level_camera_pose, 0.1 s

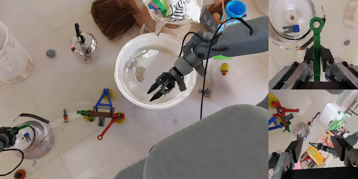R 69 784 229, -70 47 -54, 11 -67 -74, 59. L -551 911 104, -13 89 43, -39 -45 80, 12. Camera 1198, 0 95 31, 100 0 0
R517696307430547446511433426059 L362728276487589543461455580012

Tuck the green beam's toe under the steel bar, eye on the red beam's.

R517696307430547447511433426060 L383714280496588547460455580000
